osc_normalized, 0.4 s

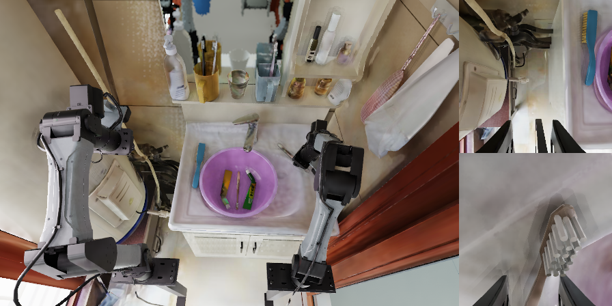R 454 -303 5, 29 14 -95, -77 62 -14, 36. L 280 285 318, 46 0 -89, 0 -100 0, 29. Camera -121 -35 873, 57 3 -82, 4 -100 -1

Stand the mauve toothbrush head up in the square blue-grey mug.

[-0.002, 0.003, -0.001, -0.002, 0.009, 0.003, 0.89, 0.000, 0.000, 0.000, 0.000, 0.000, 0.000, 0.40]
